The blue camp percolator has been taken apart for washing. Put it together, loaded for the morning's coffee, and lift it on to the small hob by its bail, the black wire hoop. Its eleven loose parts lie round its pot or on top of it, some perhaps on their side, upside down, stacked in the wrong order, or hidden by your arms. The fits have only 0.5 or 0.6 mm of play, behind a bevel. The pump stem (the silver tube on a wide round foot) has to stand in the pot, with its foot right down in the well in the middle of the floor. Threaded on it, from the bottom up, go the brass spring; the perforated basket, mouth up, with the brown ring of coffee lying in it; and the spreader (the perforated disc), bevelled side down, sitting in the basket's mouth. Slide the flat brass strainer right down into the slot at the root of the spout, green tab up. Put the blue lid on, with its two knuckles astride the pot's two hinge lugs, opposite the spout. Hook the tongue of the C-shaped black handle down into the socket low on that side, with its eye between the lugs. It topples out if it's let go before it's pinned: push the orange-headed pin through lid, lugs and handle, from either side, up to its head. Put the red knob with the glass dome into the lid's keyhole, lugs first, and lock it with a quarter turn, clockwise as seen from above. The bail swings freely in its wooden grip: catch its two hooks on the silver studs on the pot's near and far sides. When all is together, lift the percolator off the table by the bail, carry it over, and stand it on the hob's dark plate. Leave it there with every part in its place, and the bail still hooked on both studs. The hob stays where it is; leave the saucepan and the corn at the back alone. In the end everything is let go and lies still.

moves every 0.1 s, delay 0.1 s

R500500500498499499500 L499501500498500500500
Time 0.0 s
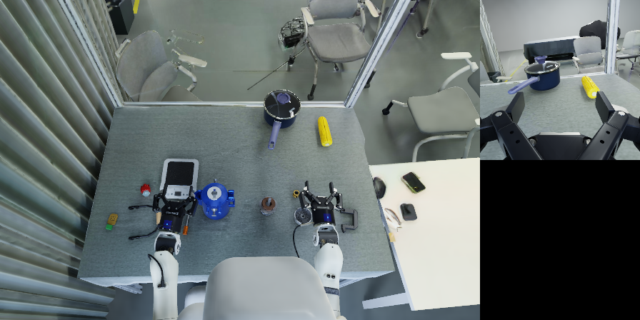C561 R582751370501502600599511499089e572745248 L457745363514488598401506515089e455747243

R499500500497497498500 L498502500495499501500
R498500499495494496500 L492505500492498502500
R497502499493493495500 L487509499490498502500e477499498
R495502498492491494500 L480513499489498502467e469498498
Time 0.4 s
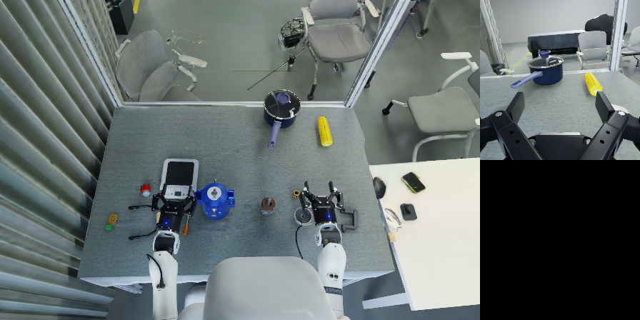C561 R581752370495509599600506505089e576745248 L454747364512499599401507512089e453747243

R492503497490490493500e523495500 L477517499490499503467
R489504496489489492484e524494501 L476517499491499502476
R486505494488488491484 L475518499490498502494
R483505494488487491489 L475517500491498502500
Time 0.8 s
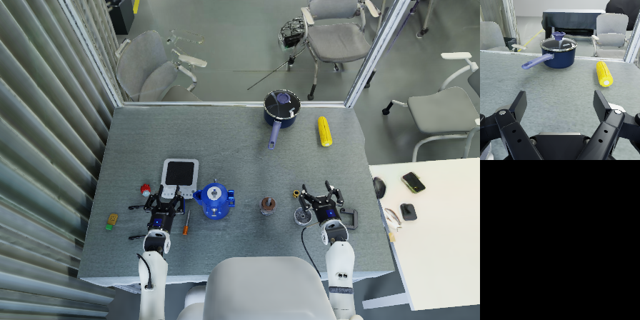C561 R576754368481527595598498520075e583743249 L445754363510514598401505509057e444746242

R481504494489487491500 L475517501493499502500e480496503
R479505494489488491500 L475518500493499502500e480495503
R478506494488488492500 L475518500492498502500
R476507493488488492500 L475518500492498501500
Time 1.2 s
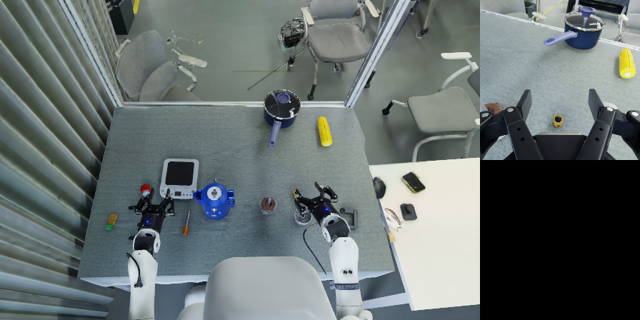C561 R568758365469546583592491538074e588740252 L436762363508525597400504507057e438745243

R476507493489488491500 L475518501493499501500
R475508493489487492500 L476518500493499502500
R476509494489487492500 L477517500492499502500
R477510495489488491500 L478517500492499501500
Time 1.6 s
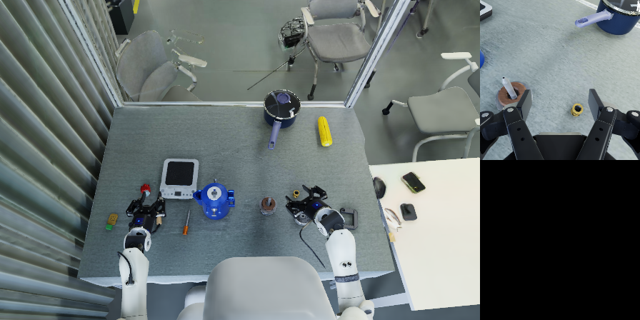C561 R558763361462563568582489556074e590738259 L427769362506535593400503505057e434743246

R476510495489488491500 L479516501493498502500
R477510495488488492500e506487527 L481516501493498502500
R477510496488488492500e507485529 L481515501493499501500
R483511498489488491500 L486511500494499501500
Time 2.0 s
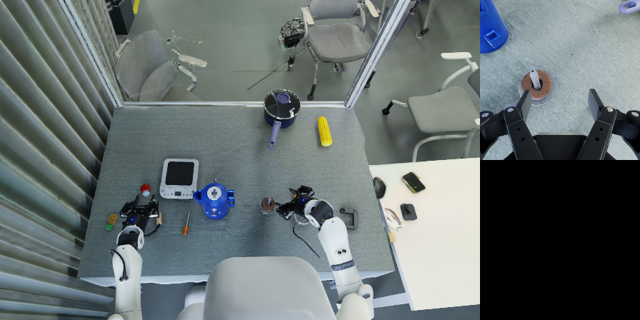C561 R548768358461578548570491571074e590735268 L419776362504545589400502503057e430742248

R482511498489487492500 L490508500496499501500
R489506500493492495500 L495504501
R490505501494493495500e502486521 L495505501497500501500
R491509499492492494500e502482525 L495507501496500501500
